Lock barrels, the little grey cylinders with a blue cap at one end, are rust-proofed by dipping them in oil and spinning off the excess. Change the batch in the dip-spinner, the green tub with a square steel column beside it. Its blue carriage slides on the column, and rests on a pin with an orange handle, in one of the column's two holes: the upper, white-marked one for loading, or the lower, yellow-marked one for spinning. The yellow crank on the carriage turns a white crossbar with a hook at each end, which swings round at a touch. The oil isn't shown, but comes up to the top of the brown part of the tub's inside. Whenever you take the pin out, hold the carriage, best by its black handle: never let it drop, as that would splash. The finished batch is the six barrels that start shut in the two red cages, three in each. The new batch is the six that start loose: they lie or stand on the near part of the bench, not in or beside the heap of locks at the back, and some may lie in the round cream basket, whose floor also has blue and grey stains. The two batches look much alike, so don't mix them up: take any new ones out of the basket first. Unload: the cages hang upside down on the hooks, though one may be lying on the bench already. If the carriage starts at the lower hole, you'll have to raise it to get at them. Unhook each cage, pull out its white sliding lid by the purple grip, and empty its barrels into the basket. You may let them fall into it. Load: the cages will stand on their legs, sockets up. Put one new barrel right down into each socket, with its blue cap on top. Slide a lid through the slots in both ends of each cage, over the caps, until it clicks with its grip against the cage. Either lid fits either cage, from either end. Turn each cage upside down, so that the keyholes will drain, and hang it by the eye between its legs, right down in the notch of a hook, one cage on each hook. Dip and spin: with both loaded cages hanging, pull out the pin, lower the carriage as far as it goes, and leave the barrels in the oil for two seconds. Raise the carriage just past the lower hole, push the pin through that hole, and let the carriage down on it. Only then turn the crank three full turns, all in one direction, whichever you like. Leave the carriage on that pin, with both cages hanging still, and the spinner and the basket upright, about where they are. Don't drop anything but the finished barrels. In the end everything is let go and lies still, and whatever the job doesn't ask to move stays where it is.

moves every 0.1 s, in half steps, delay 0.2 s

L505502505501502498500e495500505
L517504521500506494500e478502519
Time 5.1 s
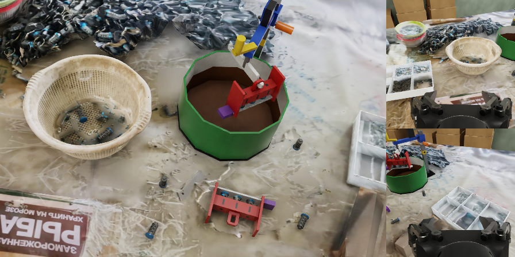C555 R661659339463558572590502544090e665623195 L436658318527559576595497469090e447623181

L532508542500512485500e456504538
L547512561499516481500e438502558
L561516573496520476500e427498577
L573520582492524475500e419494598
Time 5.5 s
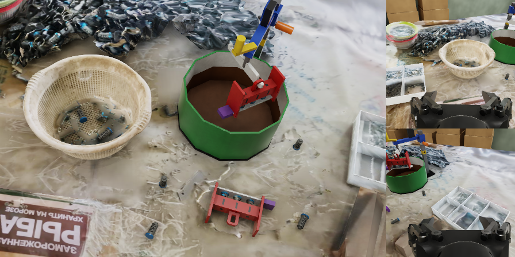C555 R661659339463558572590502544090e665623195 L441659324536557574592490463090e441623187

L576524585490524476500e416484614
L581528583485524479500e421472627
L578532578480524484500e430460638
L570536576478522490500e441448645
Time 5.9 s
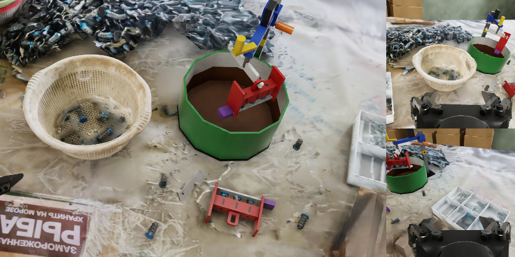C555 R661659339463558572590502544090e665623195 L457663341557553563581472449090e425620207

L557538570476518495500e457434646
L543538562474514503500e473424642
L528538557475510508500e490422634
L512534553478506513500e504416621
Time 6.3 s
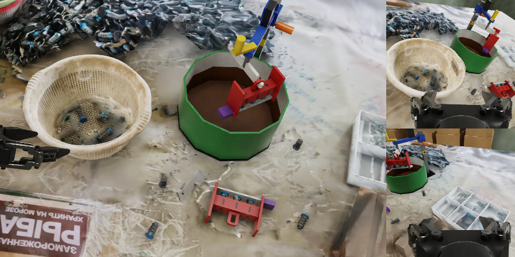C555 R661659339463558572590502544090e665623195 L472669355569557544571458443090e414609236

L490526549483504518500e515416604
L486516544487502517500e520426586
L481510538489498516500e523438567
L479506530494498513500e520452547
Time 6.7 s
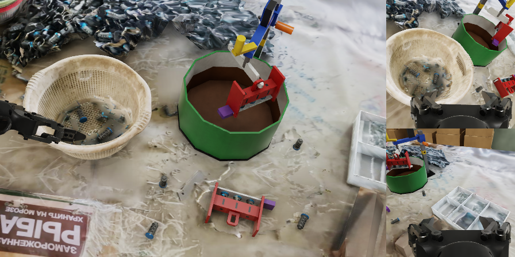C555 R661659339463558572590502544090e665623195 L475675365566568531571456445090e415593260

L484502519498498508500e513472527
L492502506e506490510
L497500503
hold
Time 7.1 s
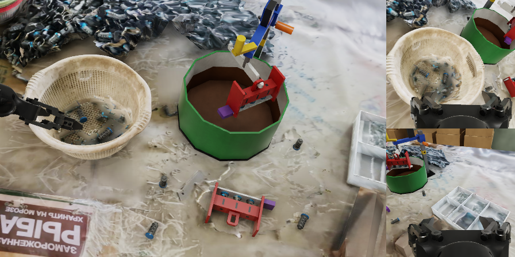C555 R661659339463558572590502544090e665623195 L473676370561574529575459448090e418585269

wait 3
L503500503499502502500e506492510
L512506510497506510500e514476531
L522514517495510517500e530456556
L531522523495512524500e548440575
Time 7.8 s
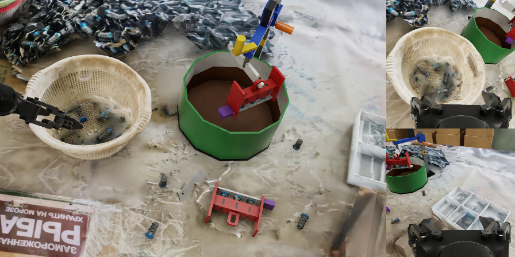C555 R661659339463558572590502544090e665623195 L473676371560575528575460447090e420582272

L530530525496516530500e567432589
L529530529497518534500e583428596
L528528533498516537500e598430594
L524526532500516537500e607436586
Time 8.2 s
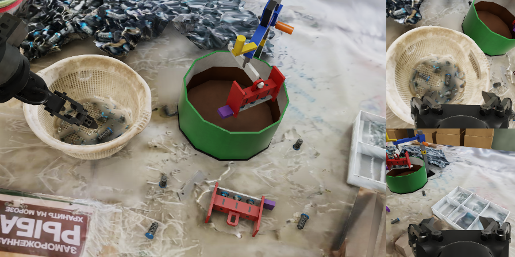C555 R661659339463558572590502544090e665623195 L479681376547586521576472441090e430571287

L519522528501516535500e606446573
L511516526502514532500e596460558
L507510521502510523500e578472540
L503506513502506515500e547484524
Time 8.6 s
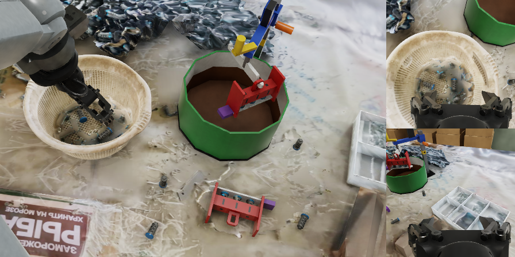C555 R661659339463558572590502544090e665623195 L484685382527595517573491432090e450559303

L498504506500502506500e518494509
hold
hold
hold
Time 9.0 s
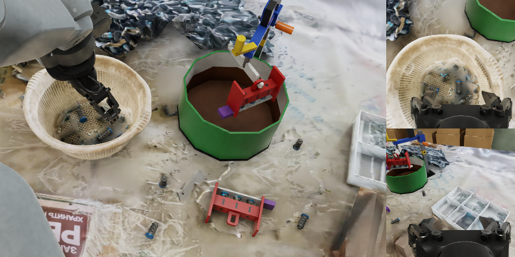C555 R661659339463558572590502544090e665623195 L485686385519597517571499430090e460556308

hold
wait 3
L500512500500500500469
L501524502500498500469
L503530503500498500478
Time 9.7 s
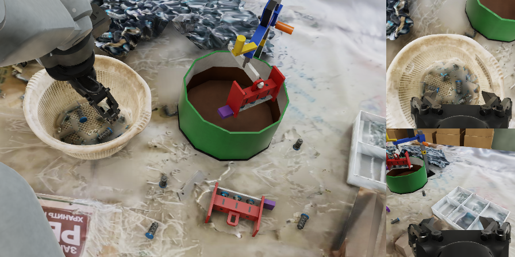C555 R661659339463558572590502544090e665623195 L485687385519597517571498430086e460556308

L507528504500500500494e526506520
L507528506e530504521
L498518501
L498518501500498500468
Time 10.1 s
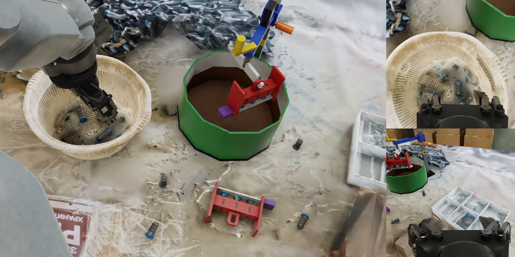C555 R661659339463558572590502544090e665623195 L486692385519597517572498430060e462558311

L503522505502498501468
L505530504500498500478
L505530504500500500494
L505528505
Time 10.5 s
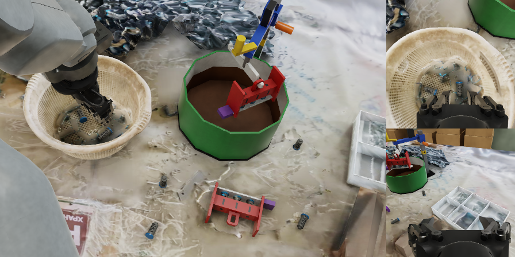C555 R661659339463558572590502544090e665623195 L486697385518597517572498431032e463560313

L503516503
L505516504
L504522507
L507530506
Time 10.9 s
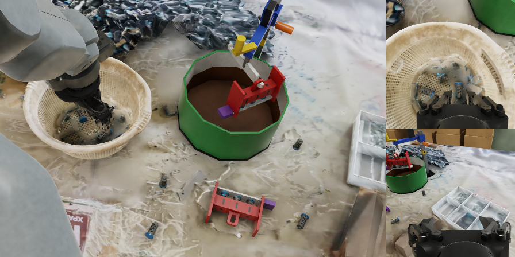C555 R661659339463558572590502544090e665623195 L487702386518597517572498431029e464564316

L507530506
L507528506
L505524505
L503516505
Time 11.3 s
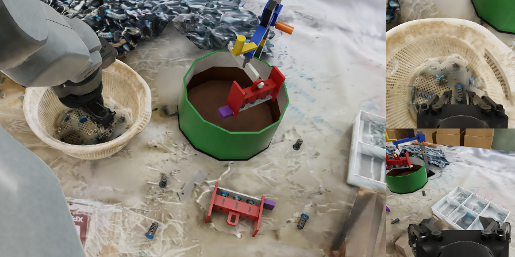C555 R661659339463558572590502544090e665623195 L487708387518597517572498431029e464567318

L503510505
L503504505500500500471
L503500503500500500471
L502500501501500498482
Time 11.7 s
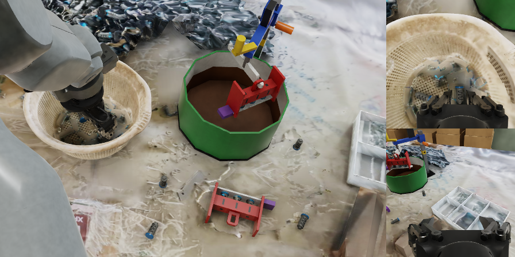C555 R661659339463558572590502544090e665623195 L488711387518597517572498431024e465570320

L502500501501500498487
L502500499500500500487
L502500499500500500487
L501488498
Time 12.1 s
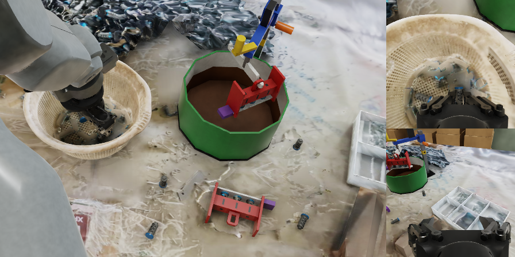C555 R661659339463558572590502544090e665623195 L488711388519597517572498431014e465570320

L499476498
L498468499
L497468497
L497468495
L495468496
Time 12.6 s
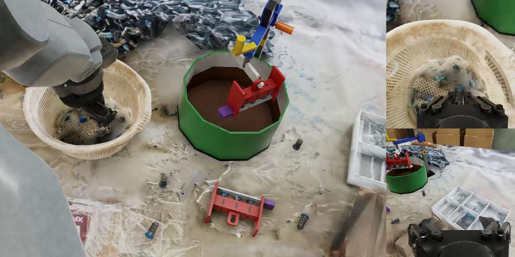C555 R661659339463558572590502544090e665623195 L488707387519597517572498431014e465567318

L495468496
L495468496
L499480498
L498492499
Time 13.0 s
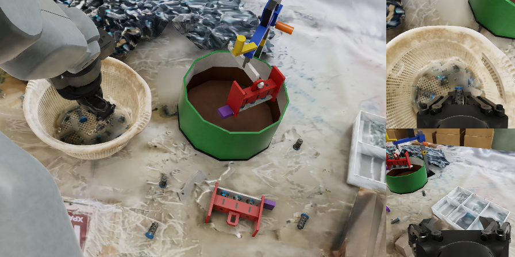C555 R661659339463558572590502544090e665623195 L487701387519597517572498431014e464563316

hold
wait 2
L497486495501500498490e493490490
L495452482502504492490e477468464
L494412463507508483490e457444430
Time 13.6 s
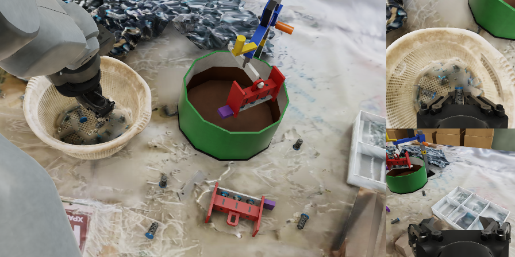C555 R661659339463558572590502544090e665623195 L487699386519597517572498431014e463561313

L499382444509512475490e443430399
L514370421510516472490e437432377
L530372409511520468490e437446368
L542388402510522470490e443464376
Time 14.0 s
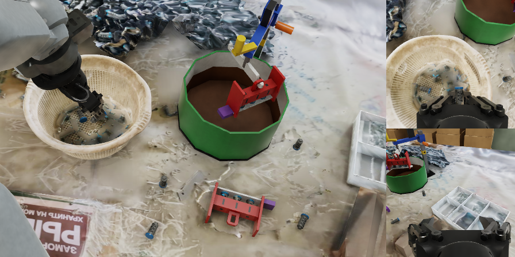C555 R661659339463558572590502544090e665623195 L487680377533592519567492426014e455552299

L540416416509520475490e456480398
L533448443504514485490e474492437
L515480475502506494490e490498475
L505494495
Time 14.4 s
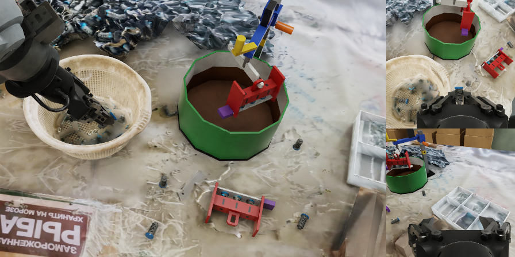C555 R661659339463558572590502544090e665623195 L494660360553583519553485417014e445544278

hold
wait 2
L500520500500502506490e512498516
L504574499498510522490e544492560
L514640487496520538490e584494615
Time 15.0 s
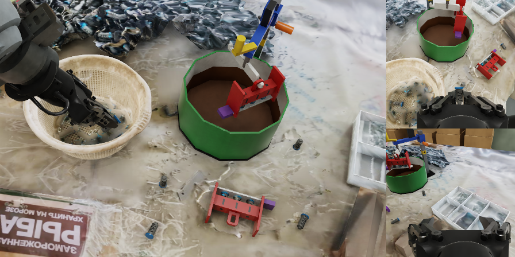C555 R661659339463558572590502544090e665623195 L495659359554582518552485416014e445544277

L533678470494532544490e615512646
L548684447493540540490e627534649
L556658441492538529490e615548625
L543604450493526517490e577540580
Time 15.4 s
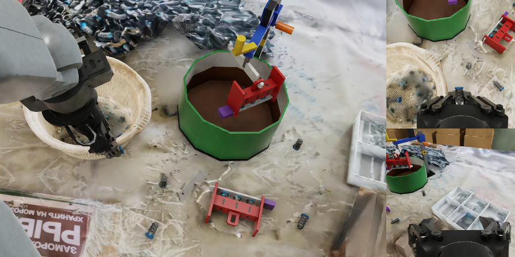C555 R661659339463558572590502544090e665623195 L497686357532594511540498408014e461544296

L522544475498512506490e533520532
L504512493
hold
hold
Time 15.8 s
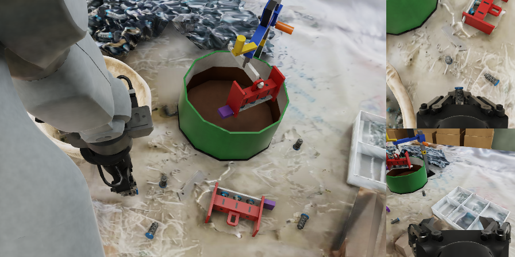C555 R661659339463558572590502544090e665623195 L504703350523597505525498403014e475550311

hold
L502514501
L502524501501500498490
L502528499e458534509
L500526500501500498490e449536504
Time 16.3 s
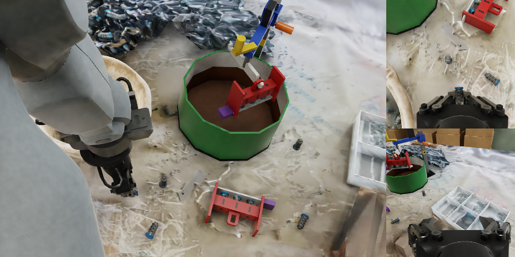C555 R661659339463558572590502544090e665623195 L504705350524597505525499403014e474552312

L506522502
L506516502
L503510503
L501504502501500498514e480512498
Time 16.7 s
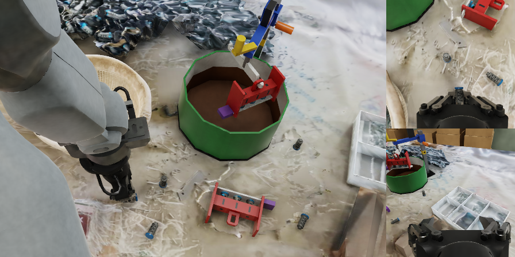C555 R661659339463558572590502544090e665623195 L504710349525597505525498403014e468557314

L501502502501500498511e480508497
L501500502501500498509
hold
hold
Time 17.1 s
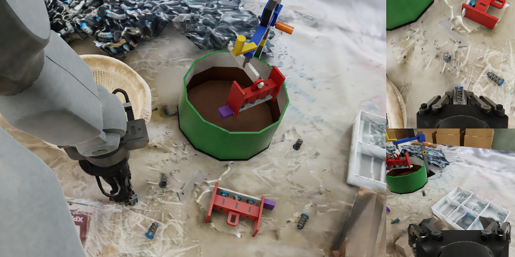C555 R661659339463558572590502544090e665623195 L504711349525597505525498403023e466559314

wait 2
L500488500
L498476499
L498468499
L497470497
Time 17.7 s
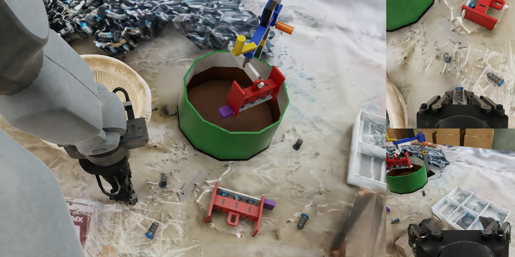C555 R661659339463558572590502544090e665623195 L504710350526596505525498403024e466558313

L497470497e483484479
L497470497e482486476
L500478500
L502490501
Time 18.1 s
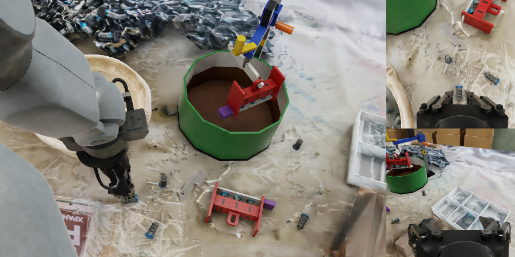C555 R661659339463558572590502544090e665623195 L504704350526597505525498403024e464554309

hold
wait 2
L498486499499504502500e500490492
L488452507503520505500e495472472
L472412517507538510500e490454445
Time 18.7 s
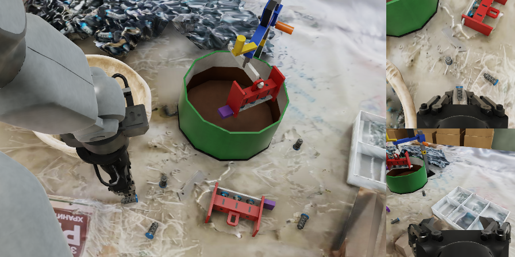C555 R661659339463558572590502544090e665623195 L504702350526597505524498403024e463552306

L452386524512546518500e485444427
L437380526512544524500e485446421
L434394521510534525500e487456428
L454428516507520519500e493472452
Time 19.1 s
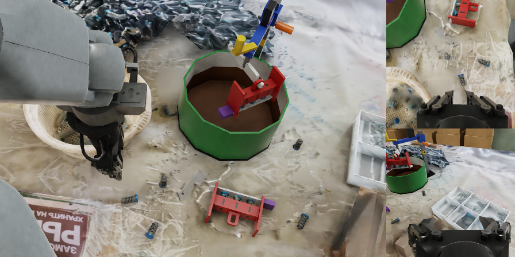C555 R661659339463558572590502544090e665623195 L495684351516599502496503400024e461544297

L481468509504508507500e496488478
L497492503
hold
hold
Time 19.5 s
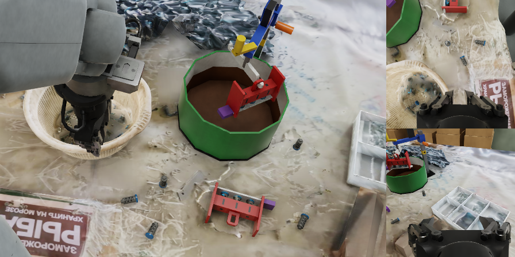C555 R661659339463558572590502544090e665623195 L488672354506600505483506402024e460539289

hold
L493504510504502501500e501502504
L477516537508512508500e509508519
L458532569512524516500e523516544
L447546595515534521500e534526563
L443556609514544523500e539536575
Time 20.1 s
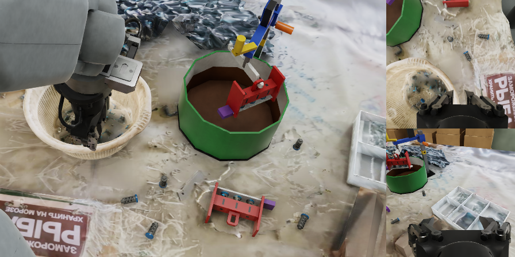C555 R661659339463558572590502544090e665623195 L485674359503600509476509403024e461540291

L449564610512552524500e546546581
L461568603510556525500e550554582
L475572589504558524500e549558578
L489572570497556520500e547560569
